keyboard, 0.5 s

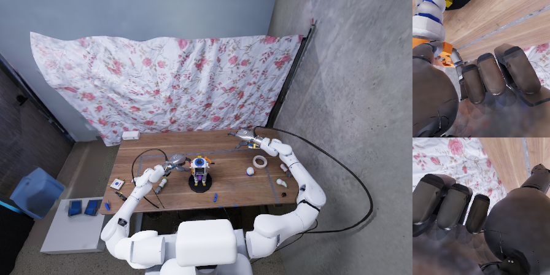R 198 955 788, -32 86 39, 44 50 -75, 90, tips -57 -105 237, -61 -211 242, -20 -140 138, -1 -142 133, 16 -149 128. L -103 1099 657, 50 87 -3, 11 -3 99, 11, tips -79 152 210, -80 176 215, -43 152 124, -25 150 119, -8 162 111. Camera 1284, 1 76 65, 100 -1 0

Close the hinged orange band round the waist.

R> z2 L> d9 s3 x11
